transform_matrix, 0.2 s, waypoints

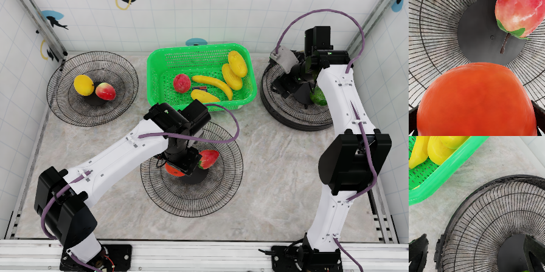R 531 -253 151, 45 25 -86, 72 -67 18, 83. L 248 69 131, -1 1 -100, -48 -87 0, 74. Camera -1 -5 857, 42 0 -91, 1 -100 0
right matrix: 0.526 0.723 0.447 0.531 0.704 -0.665 0.248 -0.253 0.477 0.185 -0.859 0.151; gripper: 0.083
left matrix: 0.875 -0.484 -0.007 0.248 -0.484 -0.875 0.009 0.069 -0.010 -0.005 -1.000 0.131; gripper: 0.074

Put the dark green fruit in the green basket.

right matrix: 0.515 0.770 0.377 0.512 0.796 -0.593 0.122 -0.333 0.318 0.237 -0.918 0.154; gripper: 0.085
left matrix: 0.874 -0.486 -0.007 0.248 -0.486 -0.874 0.010 0.069 -0.011 -0.005 -1.000 0.131; gripper: 0.034
